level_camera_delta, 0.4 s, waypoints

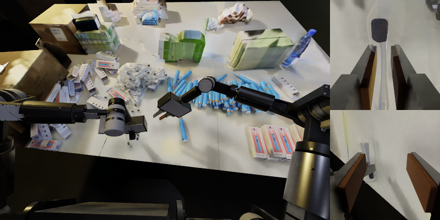R -64 583 318, -71 70 -8, 71 71 0, 35. L -184 643 243, 0 100 0, -100 0 -9, 11. Base. Head 0 46. Camera 686, -4 85 52, 100 5 0

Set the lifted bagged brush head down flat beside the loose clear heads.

R500500500500500500499 L505479502500500500489 B500500500
